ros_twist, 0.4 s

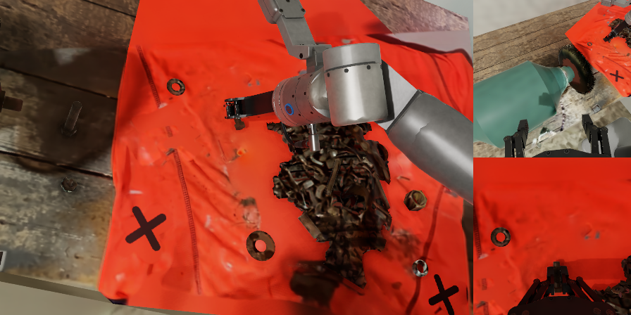R 556 -11 13, 34 16 -93, 42 -91 -1, 9. L 256 433 298, 75 -32 -58, -38 -92 2, 72. Camera 76 237 727, 48 -30 -83, 9 -92 38

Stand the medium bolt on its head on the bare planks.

right_twist: {linear: {x: -0.001, y: -0.001, z: 0.000}, angular: {x: 0.00, y: 0.00, z: -0.01}}
right_gripper: {position: 0.001}
left_twist: {linear: {x: 0.000, y: 0.000, z: 0.000}, angular: {x: 0.00, y: 0.00, z: 0.00}}
left_gripper: {position: 0.072}
